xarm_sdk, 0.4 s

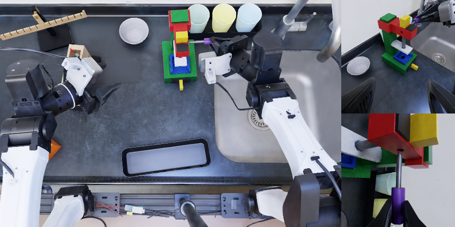R 431 -114 194, 72 53 -44, 50 4 87, 14. L 305 147 261, 57 -71 -41, -78 -63 0, 59. Camera 60 0 885, 24 0 -97, 1 -100 0
right.set_servo_cartesian([431.2, -114.0, 193.6, 117.1, -13.6, 119.5])
right.set_gripper_position(128)
left.set_servo_cartesian([304.9, 146.5, 261.4, -179.3, -65.9, -51.9])
left.set_gripper_position(534)

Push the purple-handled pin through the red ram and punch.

right.set_servo_cartesian([430.6, -109.7, 193.6, 116.8, -13.7, 120.0])
right.set_gripper_position(0)
left.set_servo_cartesian([304.9, 146.5, 261.6, -179.4, -66.0, -52.0])
